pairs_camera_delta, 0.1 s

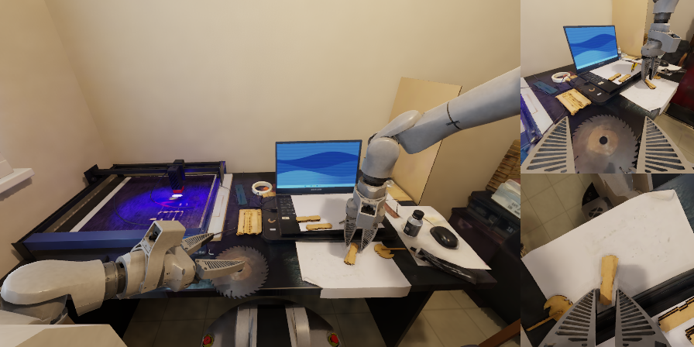R 308 229 683, 2 87 49, -89 -21 40, 32. L -92 199 545, 63 9 77, 71 34 -62, 119. Base. Camera 571, -2 -87 -49

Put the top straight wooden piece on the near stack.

R: position x=+1 y=+4 z=+3 rotation rx=+0.1 ry=+1.2 rz=+0.6 grip=+1 | L: position x=+0 y=+0 z=+0 rotation rx=-0.1 ry=-0.1 rz=+0.0 grip=-1 | base forward=+0 left=+0 turn_left=+0.0
